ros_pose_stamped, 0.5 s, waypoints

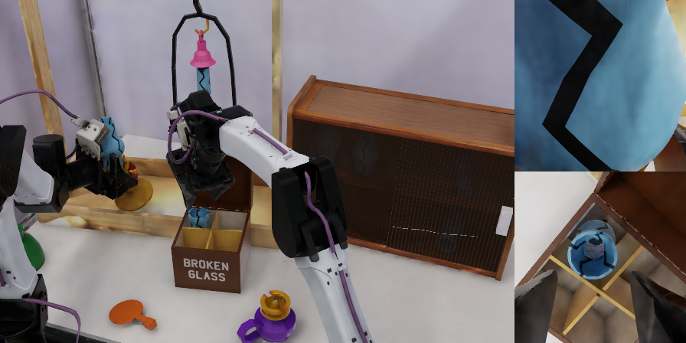R 351 114 168, 36 45 -82, 77 -64 -1, 56. L 410 331 143, 92 -35 -17, -36 -93 0, 74. Camera -545 -301 884, 79 26 -55, 31 -95 0
right_pose: {position: {x: 0.3508, y: 0.1141, z: 0.1676}, orientation: {x: -0.865, y: -0.401, z: -0.272, w: 0.134}}
right_gripper: {position: 0.0556}
left_pose: {position: {x: 0.4096, y: 0.3307, z: 0.1433}, orientation: {x: 0.753, y: -0.138, z: 0.633, w: 0.117}}
left_gripper: {position: 0.0739}

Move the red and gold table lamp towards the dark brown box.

right_pose: {position: {x: 0.3493, y: 0.1204, z: 0.1721}, orientation: {x: -0.845, y: -0.424, z: -0.284, w: 0.161}}
left_pose: {position: {x: 0.3482, y: 0.2662, z: 0.1587}, orientation: {x: 0.692, y: -0.271, z: 0.624, w: 0.242}}
left_gripper: {position: 0.0451}
